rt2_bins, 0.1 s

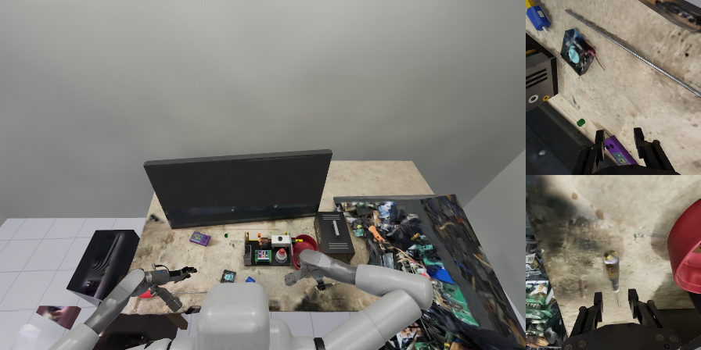R 293 -320 67, 5 -34 -94, 99 13 1, 32. L 332 264 90, 40 -51 -76, -28 72 -63, 37. Camera -82 -40 1149, 70 -2 -72, -2 -100 1

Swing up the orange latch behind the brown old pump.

0 128 128 128 128 128 128 144 127 132 127 126 134 134 122
